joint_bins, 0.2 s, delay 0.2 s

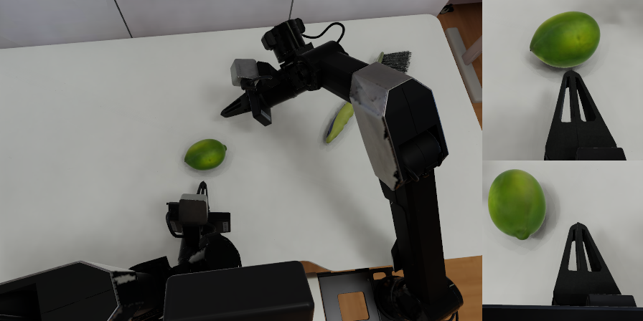R joints 23 134 -104 33 54 -55, 390 -15 71, -8 85 -51, 100 5 -7, 0. L joints -73 112 -28 -50 63 -31, 238 47 61, 94 -12 -31, -12 -99 0, 0. Camera 66 -7 673, 34 -4 -94, -11 -99 0

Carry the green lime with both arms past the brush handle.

129 131 125 129 129 127 0 127 129 127 129 129 126 0
